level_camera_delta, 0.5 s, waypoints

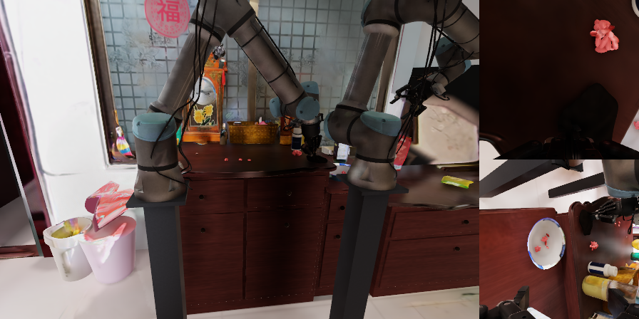R 725 121 1140, -74 67 6, -67 -74 6, 88. L 323 309 1020, 21 96 20, 71 -29 65, 9. Camera 445, 0 30 95, 100 -1 0

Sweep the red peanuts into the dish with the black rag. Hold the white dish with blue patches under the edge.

L466500476499497501491
